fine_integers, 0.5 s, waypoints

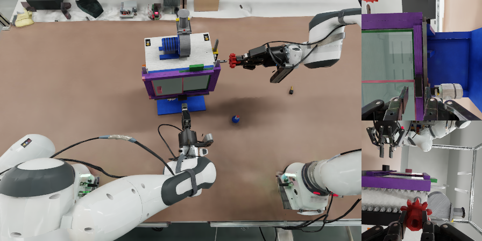R 428 -203 326, -11 99 -1, -10 0 99, 24. L 282 12 197, 100 10 1, 1 0 -100, 27. Camera -51 23 935, 35 0 -94, 0 -100 -1
42840,-20263,32607,2378,-22112,-22095,2422,28169,1227,19739,-12461,11270,-11417,2732

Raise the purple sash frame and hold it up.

42884,-20210,32582,2531,-22117,-22104,10,28971,1624,19739,-12497,11302,-11366,2680
